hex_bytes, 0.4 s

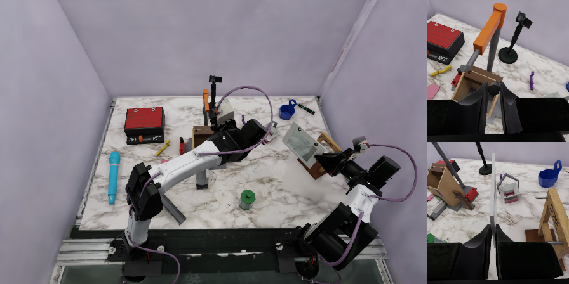R 408 745 444, -56 8 82, 81 22 54, 5. L 28 665 528, -37 19 91, 90 -17 40, 16. Camera 954, 1 83 56, 100 -2 0

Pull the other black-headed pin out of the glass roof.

6B28706B465F847698FFF800800800800800800FFF
